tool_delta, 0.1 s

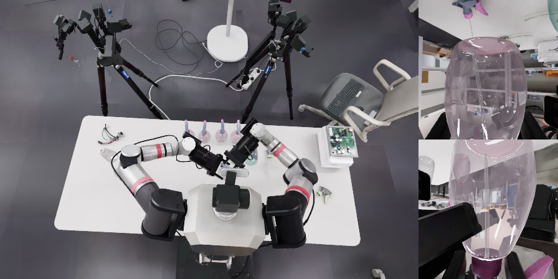R 87 1067 214, -63 38 -68, 73 2 -68, 38. L 77 1113 213, 81 42 -41, 45 0 89, 69. Camera 1386, 0 95 32, 100 0 0

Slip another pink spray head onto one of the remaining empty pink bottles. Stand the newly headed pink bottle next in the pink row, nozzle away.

R500500490500500500501 L500500500500500500460
